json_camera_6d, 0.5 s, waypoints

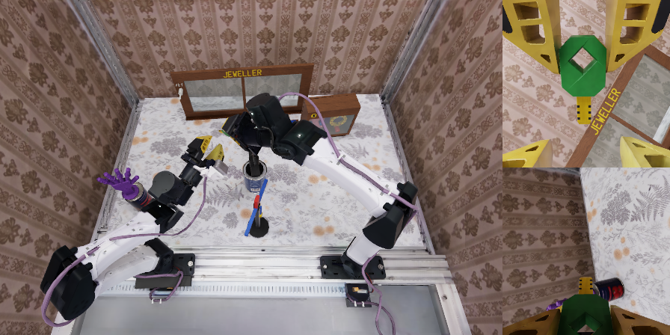R -56 -98 755, -67 -15 73, 57 53 63, 28. L -107 -69 779, 52 -83 22, 58 53 62, 38. Camera 947, -4 -50 -86
{"right": {"position": [-0.056, -0.098, 0.755], "rotation": [0.482, -0.834, 0.267, 0.568, 0.530, 0.630], "gripper": 0.028}, "left": {"position": [-0.107, -0.069, 0.779], "rotation": [0.630, 0.190, -0.753, 0.580, 0.530, 0.619], "gripper": 0.038}}

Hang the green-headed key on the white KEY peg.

{"right": {"position": [-0.056, -0.097, 0.758], "rotation": [0.480, -0.835, 0.268, 0.575, 0.530, 0.623], "gripper": 0.000}, "left": {"position": [-0.086, -0.107, 0.787], "rotation": [0.628, 0.194, -0.754, 0.582, 0.526, 0.620], "gripper": 0.038}}
